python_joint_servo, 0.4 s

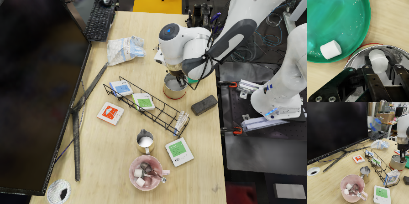R joints 10 10 -15 -143 -4 140 -21, 407 -61 65, -23 -9 -97, -33 95 -1, 26. Camera 497 466 854, 3 -46 -89, -100 -8 0
arm.servo_j([0.179, 0.166, -0.269, -2.495, -0.076, 2.446, -0.367])
arm.gripper.move(0.026)

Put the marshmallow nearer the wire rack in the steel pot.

arm.servo_j([0.172, 0.175, -0.260, -2.498, -0.051, 2.475, -0.403])
arm.gripper.move(0.033)
